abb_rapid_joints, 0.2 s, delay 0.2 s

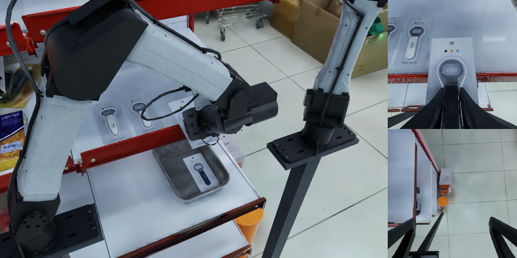R joints -40 91 111 -88 -17 -37, 277 -481 647, 46 0 -89, 0 -100 0, 98. L joints -88 119 78 -48 -48 -88, 136 -63 394, 75 1 -66, 0 -100 -1, 22. Camera -377 169 915, 66 -29 -70, -40 -92 0
T_ROB_R: MoveAbsJ [-40.4,90.9,110.5,-87.9,-17.3,-37.2], vmax, fine, tool0;
T_ROB_R: g_MoveTo 98.2;
T_ROB_L: MoveAbsJ [-88.4,118.8,78.2,-48.2,-48.3,-88.1], vmax, fine, tool0;
T_ROB_L: g_MoveTo 21.7;

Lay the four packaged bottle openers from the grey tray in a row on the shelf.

T_ROB_L: MoveAbsJ [-80.1,116.6,74.8,-37.3,-48.1,-74.4], vmax, fine, tool0;
T_ROB_L: g_MoveTo 8.8;
